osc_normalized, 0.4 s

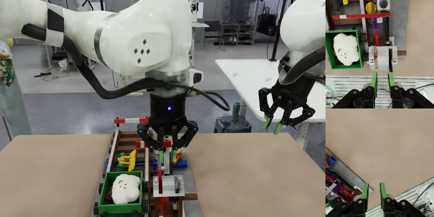R 443 -316 240, 11 18 -98, -65 -73 -21, 19. L 355 -39 212, 3 0 -100, 7 -100 0, 19. Camera -108 -34 557, 90 1 -43, 1 -100 -1

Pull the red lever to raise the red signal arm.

[0.000, 0.000, 0.000, 0.000, 0.000, 0.000, 0.55, 0.203, 0.078, -0.004, -0.030, 0.401, -0.001, 0.53]
